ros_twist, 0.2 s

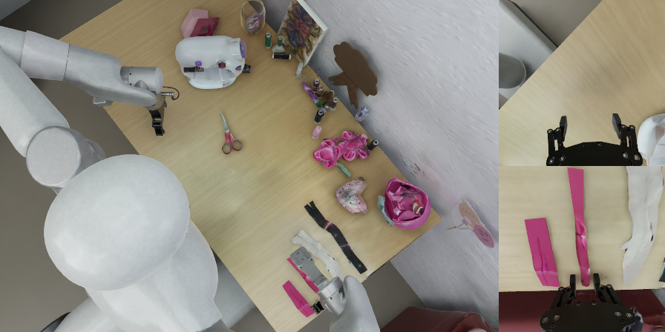R 251 -311 15, 0 -3 -100, 100 -1 0, 27. L 211 339 80, 0 0 -100, 65 76 0, 70. Camera 124 -151 1326, 15 18 -97, 78 -63 0

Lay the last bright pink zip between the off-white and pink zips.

right_twist: {linear: {x: -0.001, y: -0.003, z: 0.098}, angular: {x: 0.00, y: 0.01, z: -0.03}}
right_gripper: {position: 0.032}
left_twist: {linear: {x: 0.000, y: 0.000, z: 0.000}, angular: {x: 0.00, y: 0.00, z: 0.00}}
left_gripper: {position: 0.070}
